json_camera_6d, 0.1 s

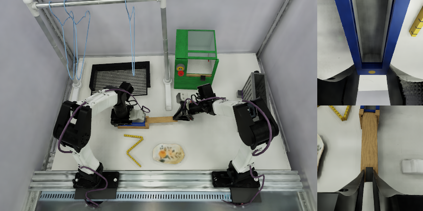R 84 55 1014, -91 24 33, -4 -85 53, 11. L -207 79 1048, 1 52 86, -2 86 -52, 44. Camera 980, -4 -50 -87
{"right": {"position": [0.084, 0.055, 1.014], "rotation": [-0.407, -0.468, -0.784, -0.038, -0.849, 0.527], "gripper": 0.011}, "left": {"position": [-0.207, 0.079, 1.048], "rotation": [1.000, 0.012, -0.016, -0.019, 0.856, -0.516], "gripper": 0.044}}

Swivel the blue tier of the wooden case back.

{"right": {"position": [0.084, 0.052, 1.015], "rotation": [-0.409, -0.455, -0.791, -0.039, -0.858, 0.513], "gripper": 0.000}, "left": {"position": [-0.206, 0.078, 1.048], "rotation": [1.000, 0.009, -0.024, -0.020, 0.855, -0.518], "gripper": 0.068}}
